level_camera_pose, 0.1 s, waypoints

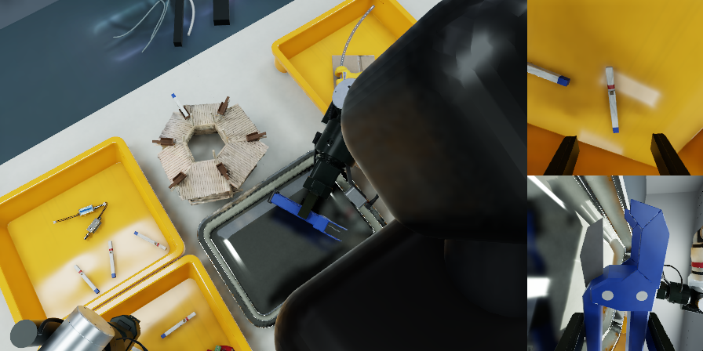R 85 837 219, -46 36 -81, -17 -93 -31, 47. L -265 848 -38, 0 100 1, -48 1 -88, 63. Camera 891, 0 94 34, 100 0 0
R521709305454536419483407469047 L434712240500600501452501412063

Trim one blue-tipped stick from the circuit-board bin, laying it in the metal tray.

R521709305454536419483407469043 L434713240500600500457500410063
